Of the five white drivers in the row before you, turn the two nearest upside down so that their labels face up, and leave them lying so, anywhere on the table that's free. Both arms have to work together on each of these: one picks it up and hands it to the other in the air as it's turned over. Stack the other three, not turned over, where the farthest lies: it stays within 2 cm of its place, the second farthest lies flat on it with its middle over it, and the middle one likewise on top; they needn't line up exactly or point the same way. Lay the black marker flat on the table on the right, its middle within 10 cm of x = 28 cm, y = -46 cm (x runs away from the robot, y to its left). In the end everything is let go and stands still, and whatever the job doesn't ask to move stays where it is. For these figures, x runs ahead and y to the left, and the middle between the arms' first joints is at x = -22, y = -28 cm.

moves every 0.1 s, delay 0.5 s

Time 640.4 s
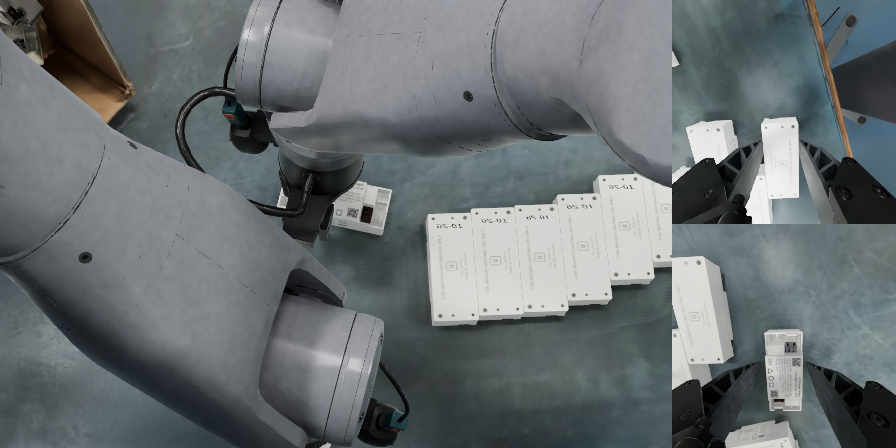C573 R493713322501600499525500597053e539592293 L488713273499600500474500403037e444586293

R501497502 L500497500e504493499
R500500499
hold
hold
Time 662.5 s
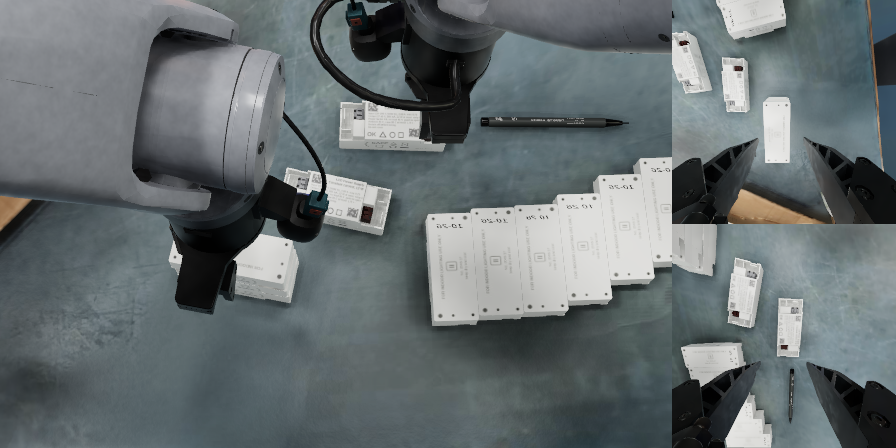C573 R516698338500600500500500600053e557586292 L474691303499600500481500402053e426570287

hold
hold
hold
hold
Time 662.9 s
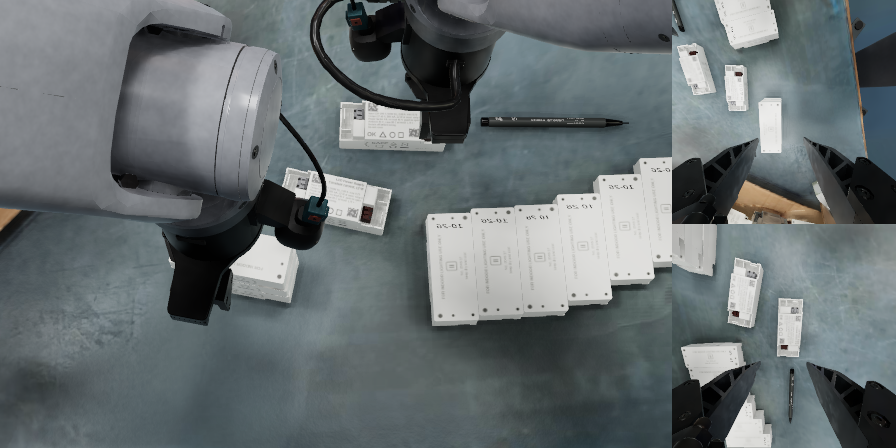C573 R516698338500600500500500600053e557586292 L475685300499600500481500402053e423565284

hold
hold
hold
hold
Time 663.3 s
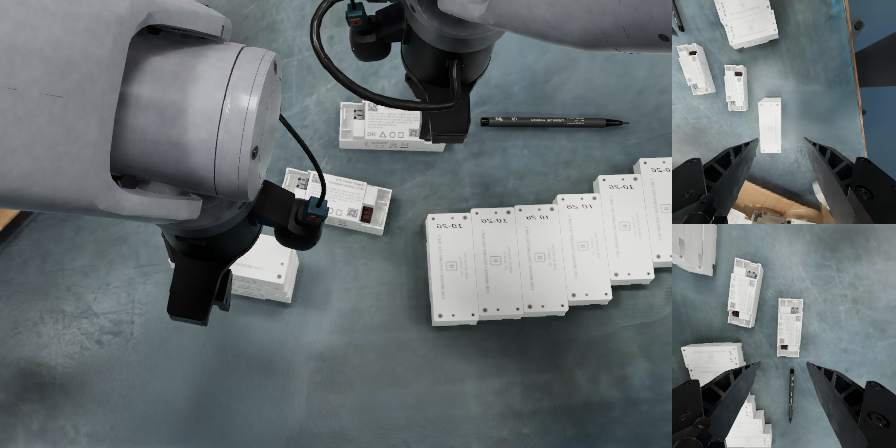C573 R516698338500600500500500600053e557586292 L475685300499600500481500402053e423565284

hold
hold
hold
hold
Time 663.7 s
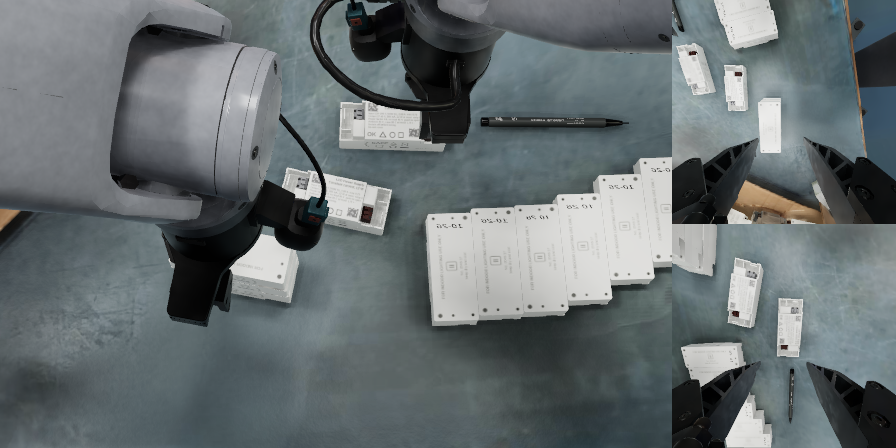C573 R516698338500600500500500600053e557586292 L475685300499600500481500402053e423565284

done
